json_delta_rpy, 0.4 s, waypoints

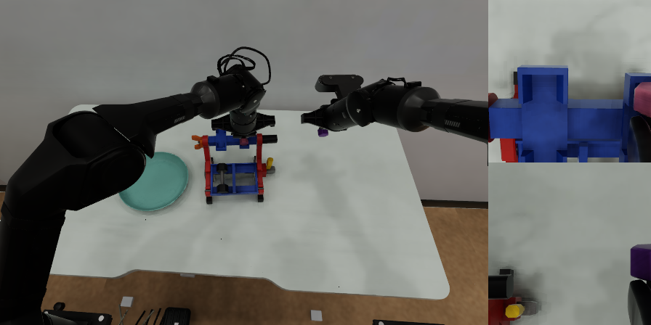R 461 -175 205, 57 10 -81, 12 -99 -4, 8. L 451 17 164, 36 2 -93, 12 -99 2, 8. Camera 10 -9 658, 58 3 -82, 6 -100 0

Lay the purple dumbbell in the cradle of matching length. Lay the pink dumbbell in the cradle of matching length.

{"right": {"position": {"x": -0.2, "y": -0.3, "z": 0.2}, "rotation": {"roll": 0.0, "pitch": -0.1, "yaw": 0.0}, "grip": 0.00}, "left": {"position": {"x": -0.6, "y": -1.4, "z": -4.7}, "rotation": {"roll": 0.0, "pitch": 1.0, "yaw": -0.1}, "grip": 0.00}}
